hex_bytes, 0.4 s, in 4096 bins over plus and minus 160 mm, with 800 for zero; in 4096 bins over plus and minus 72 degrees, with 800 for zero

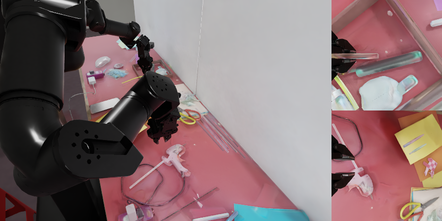R -25 559 544, -9 94 33, 96 -1 29, 23. L -134 695 1266, 3 100 6, 96 -1 -27, 10. Camera 709, -1 62 78, 100 1 0

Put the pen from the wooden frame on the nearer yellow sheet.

800800800800800800C9387171A7EA8138046FCFFF
